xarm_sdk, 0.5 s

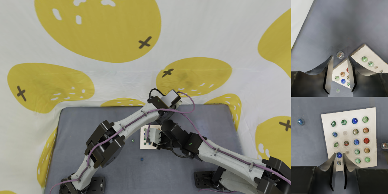R 175 -52 48, 14 61 -78, 98 -19 4, 12. L 297 -64 31, 17 -22 -96, -78 -62 1, 30. Camera 66 26 851, 41 -3 -91, -5 -100 1
right.set_servo_cartesian([175.5, -52.4, 48.5, 177.3, -38.6, 80.9])
right.set_gripper_position(120)
left.set_servo_cartesian([297.3, -64.4, 31.2, 179.6, -16.0, -51.6])
left.set_gripper_position(290)

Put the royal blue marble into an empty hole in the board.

right.set_servo_cartesian([172.0, -55.9, 32.8, 179.5, -35.9, 79.6])
right.set_gripper_position(0)
left.set_servo_cartesian([295.6, -63.1, 20.8, 179.9, -14.9, -51.6])
left.set_gripper_position(292)
